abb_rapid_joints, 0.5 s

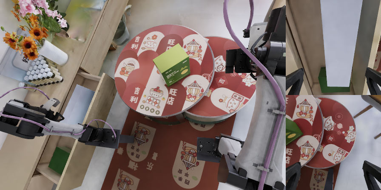R joints -12 75 90 -79 -7 -11, 277 -350 313, 47 2 -88, 1 -100 -1, 90. L joints 74 98 67 -59 2 92, 85 595 91, 3 -1 -100, -31 -95 0, 89. Camera 7 -200 839, 26 32 -91, 10 -95 -30
T_ROB_R: MoveAbsJ [-12.4,74.5,90.3,-78.6,-6.9,-11.2], vmax, fine, tool0;
T_ROB_R: g_MoveTo 89.6;
T_ROB_L: MoveAbsJ [74.4,98.2,66.7,-58.7,1.7,92.1], vmax, fine, tool0;
T_ROB_L: g_MoveTo 89.5;

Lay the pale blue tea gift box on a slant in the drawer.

T_ROB_L: MoveAbsJ [74.4,98.6,66.6,-60.1,1.3,92.1], vmax, fine, tool0;
T_ROB_L: g_MoveTo 89.6;
